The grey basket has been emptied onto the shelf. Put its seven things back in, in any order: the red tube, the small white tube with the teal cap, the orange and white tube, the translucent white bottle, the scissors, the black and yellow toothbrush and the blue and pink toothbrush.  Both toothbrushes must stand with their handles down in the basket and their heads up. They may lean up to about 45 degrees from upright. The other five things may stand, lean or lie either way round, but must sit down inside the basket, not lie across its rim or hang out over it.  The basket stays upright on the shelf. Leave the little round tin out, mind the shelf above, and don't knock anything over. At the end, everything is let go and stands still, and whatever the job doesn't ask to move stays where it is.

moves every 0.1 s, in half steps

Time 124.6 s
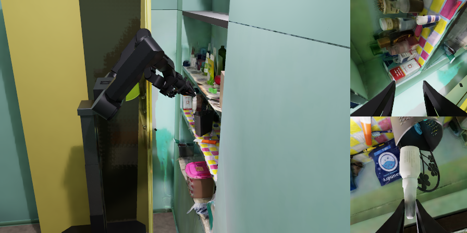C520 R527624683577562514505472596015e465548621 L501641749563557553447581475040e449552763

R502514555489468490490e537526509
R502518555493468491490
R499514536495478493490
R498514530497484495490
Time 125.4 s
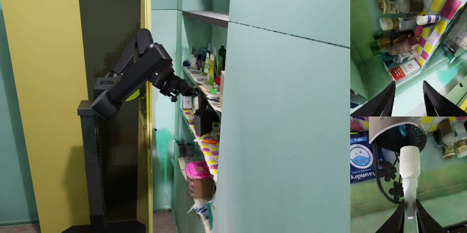C520 R530628695578556530477481595015e474555623 L501641749563557553447581475040e449552763

R498506512500492498490
R502502516501490494490
R500510516501490496490
R500514516498490498490e523522495
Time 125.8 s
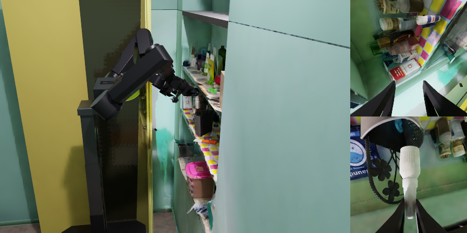C520 R531627697578552534471482594015e475556624 L501641749563557553447581475040e449552763

R497514510e519520495
R495510507
hold
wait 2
R509520507500500502490
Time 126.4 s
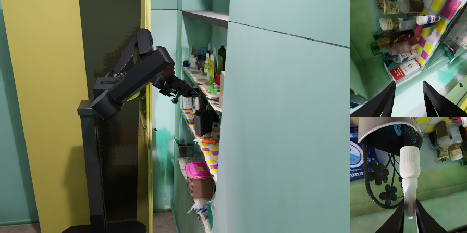C520 R530629698577553535469483594015e478559624 L501641749563557553447581475040e449552763

R520542513499500506490
R532564517497502510490
R538566520495504507490
R538566518493504507490e542550534
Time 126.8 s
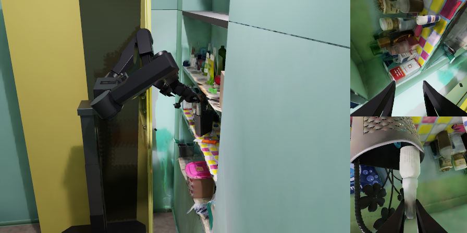C520 R535640701574558534470484594015e483564628 L501641749563557553447581475040e449552763

R534562515495504507490e541550526
R523542511499504506490
R514530516497500504490
R512530514497500504490
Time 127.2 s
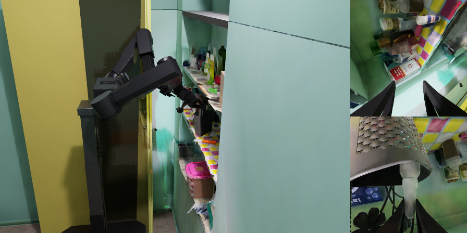C520 R538648703572562532472484595015e489571631 L501641749563557553447581475040e449552763

R515534510497502504490e523534511
R514534504495502503490e523538505
R509522507
R509508507500502500490
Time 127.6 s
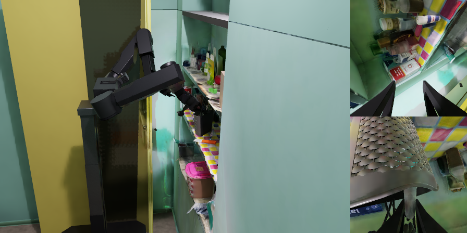C520 R540654703570565529473485595015e492576633 L501641749563557553447581475040e449552763

R511508506500502502490
R507514507
R507516507e514526502
R505518507498500502490e516528500
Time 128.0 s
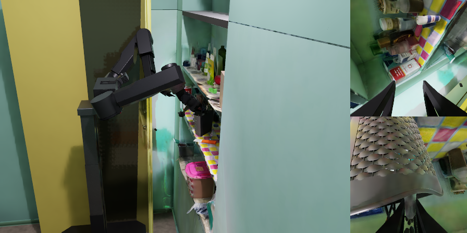C520 R541657704570566529474486596015e493578633 L501641749563557553447581475040e449552763

R503516508
R510502503
R510496503
R508496503
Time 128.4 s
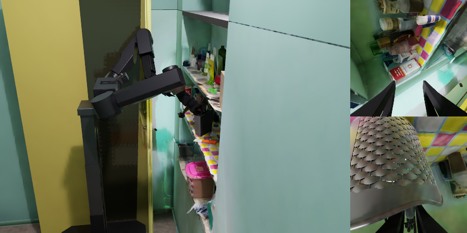C520 R541658704569567528474486596015e494581633 L501641749563557553447581475040e449552763

R506498503
R506498503
R506498503
R504498503
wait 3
R500502502500500500514
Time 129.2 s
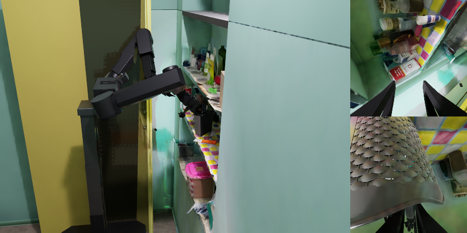C520 R541658704569566528475486596016e494581633 L501641749563557553447581475040e449552763

R500500502500500500514
R498500502500500500512
hold
hold
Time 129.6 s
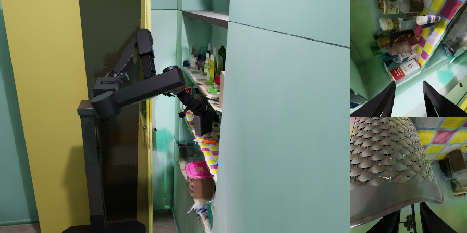C520 R542658704570566528475486596028e494581633 L501641749563557553447581475040e449552763

hold
hold
R490490499
R480478497
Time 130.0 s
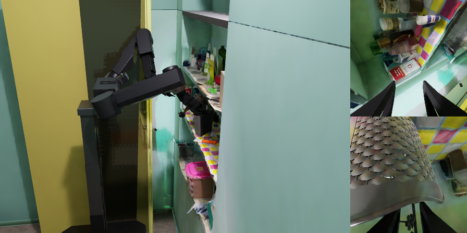C520 R541658704570566527476486596028e494580633 L501641749563557553447581475040e449552763

R463458493502500502500
R453440487504500501500
R449450473508508499500
R447478450507516505500e501508439
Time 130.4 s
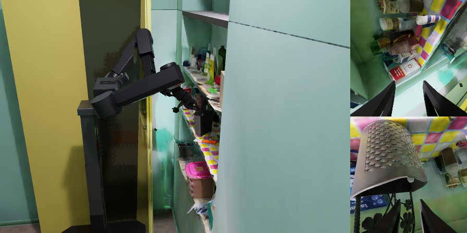C520 R531650701570567525481483597028e492576629 L501641749563557553447581475040e449552763

R449498450507512509500e504516444
R450520454504518513500
R455530445498526512500
R471524462499516508500
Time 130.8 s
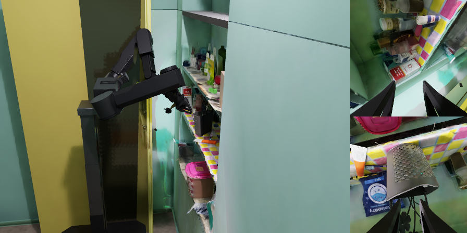C520 R522653694568571517496481598028e492578624 L501641749563557553447581475040e449552763

R484528459495518509500
R490538444490530513500
R504544442488534510500
R516542448488534510500
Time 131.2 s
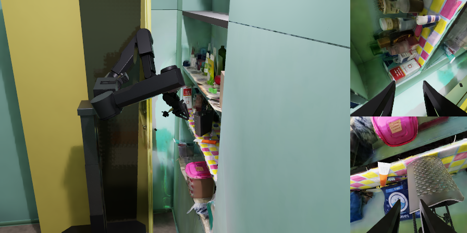C520 R518661685562578500516487598028e493579625 L501641749563557553447581475040e449552763

R519542454491530509500
R518538462495526505500e512522500
R509538463495524507500e513526496
R508528475497516506500
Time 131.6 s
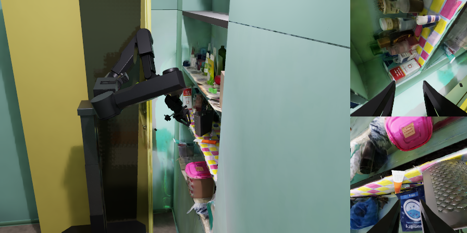C520 R520668679558581488532491595028e494582627 L501641749563557553447581475040e449552763

R511520477496514501500
R509518479496514501500
R505524480493514503500
R502522486495512503500
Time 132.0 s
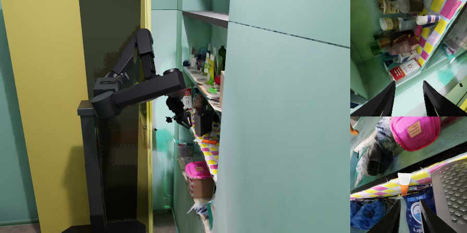C520 R521671676555581482539494592028e495583628 L501641749563557553447581475040e449552763

R504520488496508501500
R504520488493510503500
R501520490492512503500
R505518495492510501500
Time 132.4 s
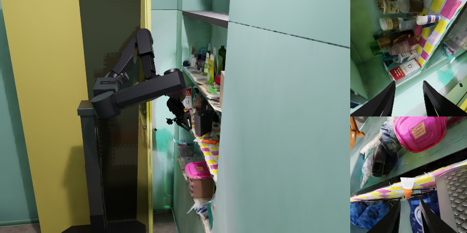C520 R521674676553581476545498589028e496584632 L501641749563557553447581475040e449552763

R505512493496506501500
R505506493
R503504492
R503504492
R503504492
R503504492
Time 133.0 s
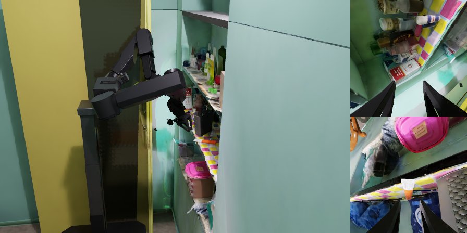C520 R521674676552581474546499589028e496584633 L501641749563557553447581475040e449552763

R503502492
R501502494
R501502496
hold
R511516492500500500521
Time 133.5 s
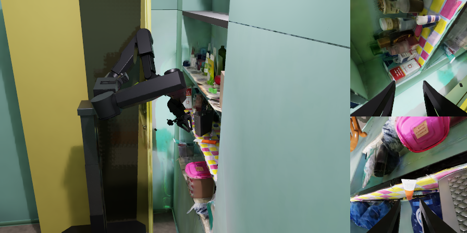C520 R521675675552581474546499589033e496585633 L501641749563557553447581475040e449552763

R525532483500498500521
R527540480500500500512
R523534477
R523522483
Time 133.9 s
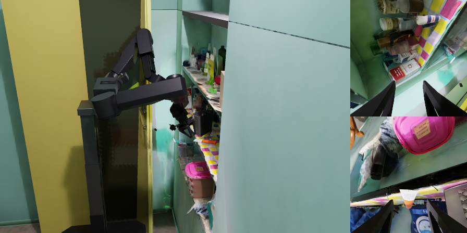C520 R525682673553581474545499589049e499591631 L501641749563557553447581475040e449552763

R520518487
R516516486
R514514488
R512512488e500498502
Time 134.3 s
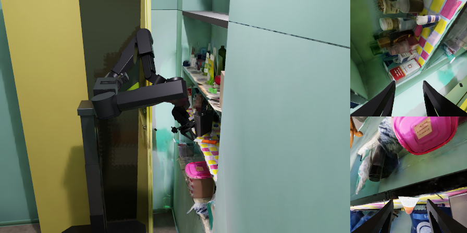C520 R528686672552582475546499589049e500594631 L501641749563557553447581475040e449552763

R512508490e497494506
R511500493
R509500493
R509502493
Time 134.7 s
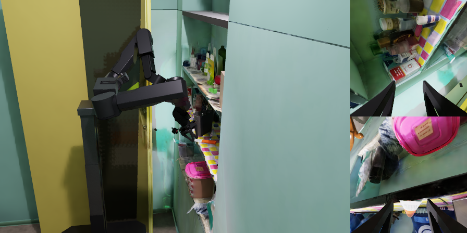C520 R528687671551582475546499589049e500594631 L501641749563557553447581475040e449552763

R509504493
R507508495
R507510493
R507508493e498496512
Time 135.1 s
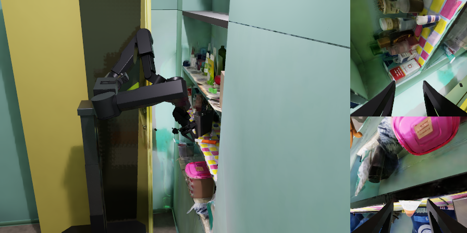C520 R528687671552582475546498589049e499594631 L501641749563557553447581475040e449552763

R505508495e498496512
R505508495
R503508494
R503508494
R503508494
R503508494
R503508494
R503508494
R503508494
R503508494
R503508494
R503508494
R503506494
R503502494
R503502494
R505502495
R505502495
R503502494
R503502494
R505502495
R505502495
R503502494
R503502494
R505502495
R505502495
R503502494
R503502494
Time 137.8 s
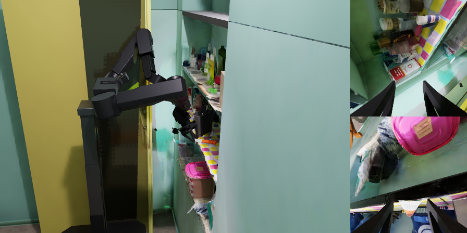C520 R529687671552582475546498589049e499593632 L501641749563557553447581475040e449552763

R505502495496498499460
R505502495496498499460
R501502492496498499465
R499502494496498499470
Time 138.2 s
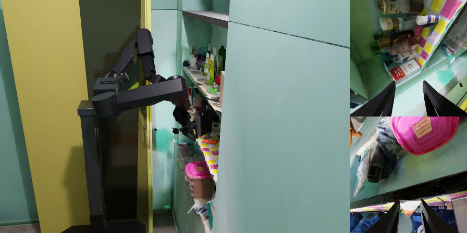C520 R529687672552581475546498589030e499593632 L501641749563557553447581475040e449552763

R499502494498498500471
R499502494498500502471
R499502494
R501502494
R501502494
R501502494
R501502494
R501502494
R501502494
R501502494
R501502494
R501502494
R501502494
R501502494
R501502494
R493488489
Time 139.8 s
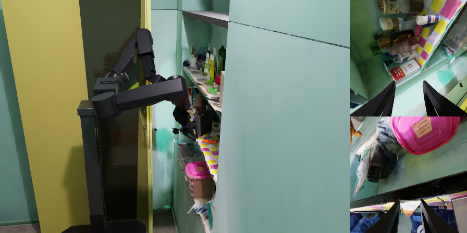C520 R529687671552581475546498589030e499592632 L501641749563557553447581475040e449552763

R486476484500500500490
R482466485512504502490
R482454487524508501490
R491446493534512501490
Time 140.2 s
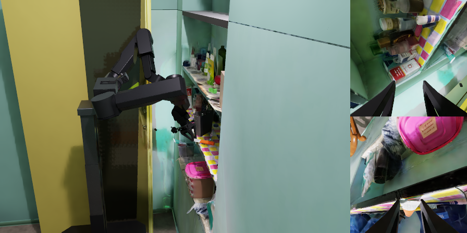C520 R526684666549584478550494586030e498590624 L501641749563557553447581475040e449552763

R491446507540510504490
R495448509542512502490
R499448508540512500490e472476425
R499446508540512502490e469476431
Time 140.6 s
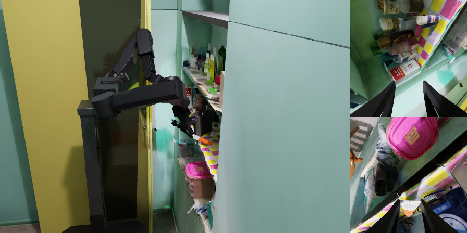C520 R525678667544589496559474577030e494588609 L501641749563557553447581475040e449552763

R501442506538512499490
R501448504540512500490
R499448508540512500490
R501446510540512502490
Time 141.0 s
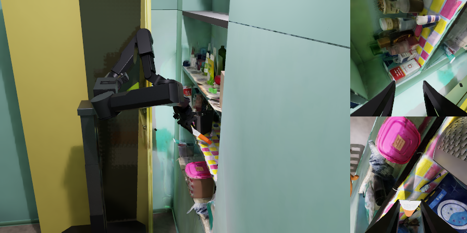C520 R525671666543589514567458562030e489588596 L501641749563557553447581475040e449552763

R499444510542510502490e466496439
R503442508542512500490e464496440
R504438503538512499490
R503440505538512501490
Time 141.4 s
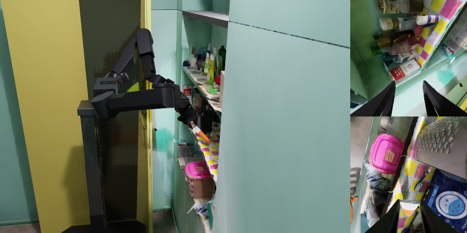C520 R526664667542584533573447542030e483589586 L501641749563557553447581475040e449552763

R503436507540512502490
R503436508540510502490
R503434507540512502490
R501436506540514504490
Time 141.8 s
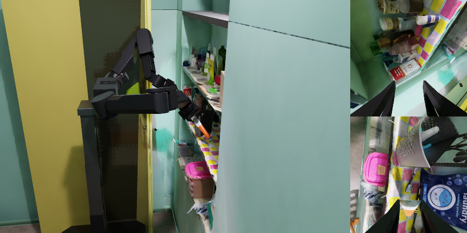C520 R527654667543575550579441520030e478591577 L501641749563557553447581475040e449552763

R497440506540512506490e469502463
R497440504538512505490e468498467
R498438500534512505490
R498428502536512505490
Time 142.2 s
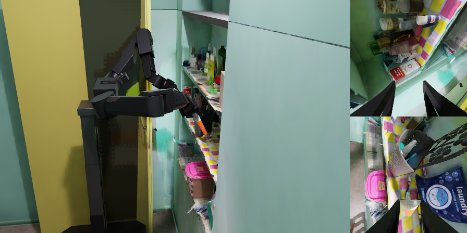C520 R527647668543564564585447497030e473593572 L501641749563557553447581475040e449552763

R495426503535514507490
R493426505535514507490
R489430507535512509490
R487434508535512509490
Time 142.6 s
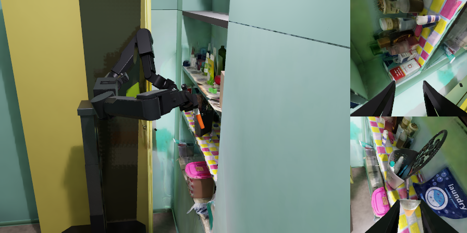C520 R526636669545553572588459476030e469594567 L501641749563557553447581475040e449552763

R485438508533514509490
R478448511533514513490e482496487
R476452515530514514490e485494490
R476456515527514512490
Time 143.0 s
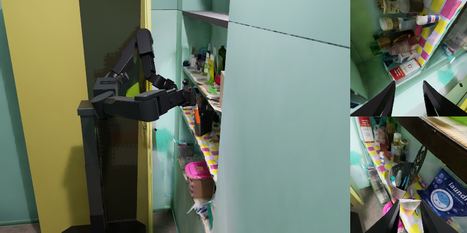C520 R525630670549543576587478457030e468595566 L501641749563557553447581475040e449552763

R475448519531514508490
R474450527531516508490
R471462530529516508490
R469472546528516504490
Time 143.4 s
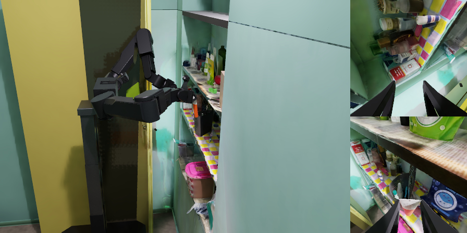C520 R525624672560531574578496438030e469595567 L501641749563557553447581475040e449552763

R469472560524516499490e546482549
R466478554514502498490e533476541
R474480543505500491490
R494474527506510489490
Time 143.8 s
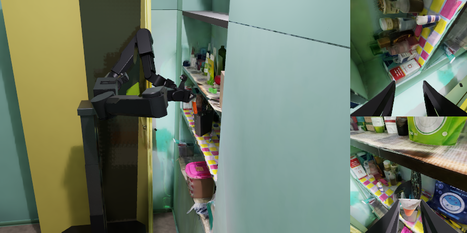C520 R524623679569523569571501429030e476593574 L501641749563557553447581475040e449552763

R486478540505506491490
R480480542507500493490
R484482530507498495490
R491486521505502495490e512480528
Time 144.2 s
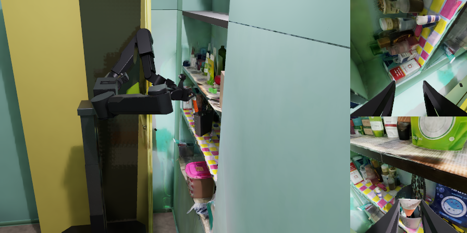C520 R523622683573520566567502426030e481592581 L501641749563557553447581475040e449552763

R493482523503502492490e514476532
R490480527500502488490
R492474525504502488490
R487482522503498494490
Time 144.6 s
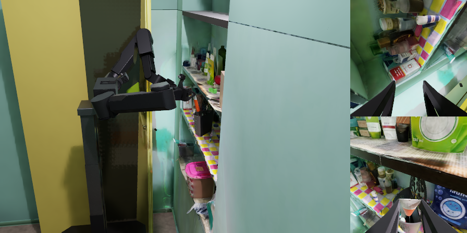C520 R524622686576517562563498423030e484590586 L501641749563557553447581475040e449552763

R488480516503496494490
R488484510505496497490
R489484508
R489486508
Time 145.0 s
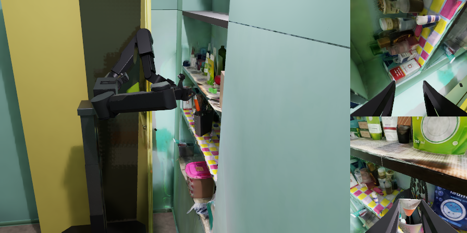C520 R524622686577516562563498423030e485590587 L501641749563557553447581475040e449552763

R489484508
R491488507
R495492505
R497496504
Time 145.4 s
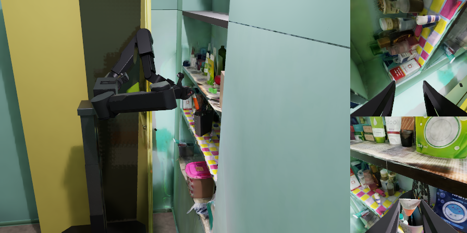C520 R523620687576515564564498424030e485590587 L501641749563557553447581475040e449552763

hold
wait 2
R511512506492504503490
R523524511483510508490
R528544516481512507490
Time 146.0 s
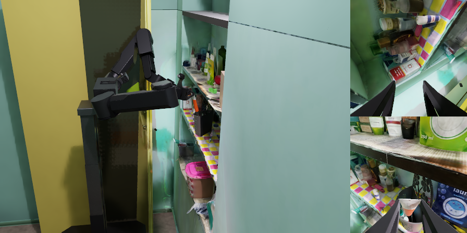C520 R524624689577522560563496422030e487589591 L501641749563557553447581475040e449552763

R535554509481514503490
R526544500488510502490
R522556499489508505490
R525566495489512505490
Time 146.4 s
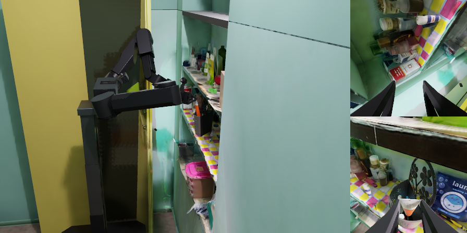C520 R527633691580528553558490419030e491590599 L501641749563557553447581475040e449552763

R520560501491508505490
R514552502492504503490
R519540495494508499490
R517546496493508503490
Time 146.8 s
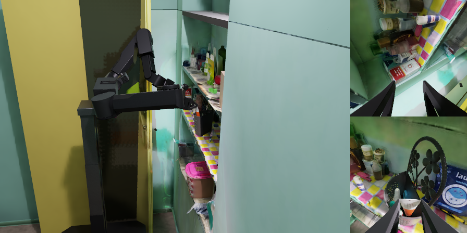C520 R528643692581532550556488418030e495594604 L501641749563557553447581475040e449552763

R512544498493504503490e509508521
R515524494494504499490e502494514
R515518492494506501490
R515512494
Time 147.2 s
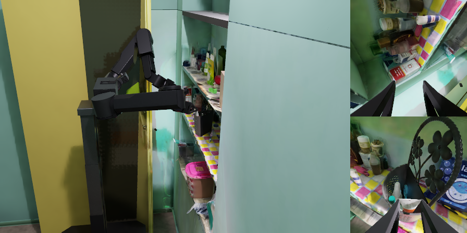C520 R529648692581534548555486418030e496596607 L501641749563557553447581475040e449552763

R515514496
R513520494
R511524493496504501490
R511522493496504501490
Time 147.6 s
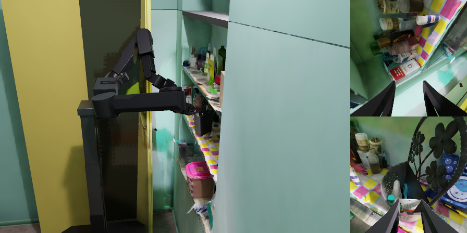C520 R529651692581535548555486417030e497598608 L501641749563557553447581475040e449552763

R511516495
R511512493e501494508
R511508493e501492508
R511504493496504499490
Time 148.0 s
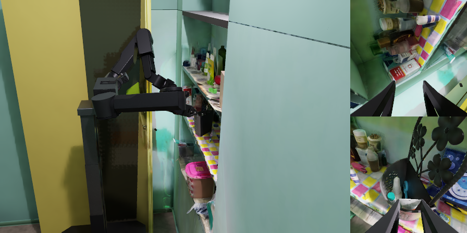C520 R529653692581536547554487417030e497598609 L501641749563557553447581475040e449552763

R513498494
R513498496
R511498493
R507498495
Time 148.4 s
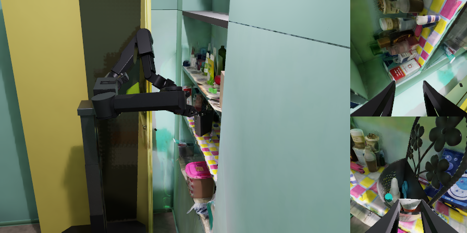C520 R531653692581536546553486417030e497598609 L501641749563557553447581475040e449552763

R503498496
hold
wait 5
R500498500500500500514
R500498500500500500514
